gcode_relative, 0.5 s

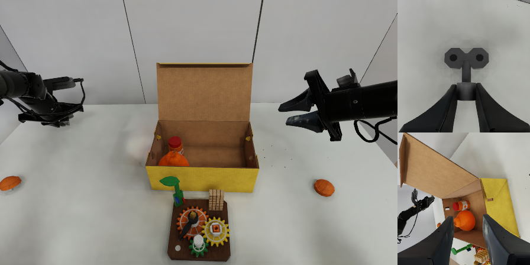R 385 -215 197, 50 67 -55, -19 -54 -82, 35. L 549 434 50, 43 20 -88, 34 -94 -4, 21. Camera 15 -16 491, 73 1 -68, -1 -100 -2

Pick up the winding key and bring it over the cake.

T1 G91 G1 X0.0 Y0.0 Z0.0 A0.0 B0.0 C0.0 S34.5
T2 G91 G1 X-77.6 Y-87.5 Z30.3 A6.4 B-5.7 C-21.7 S0.0
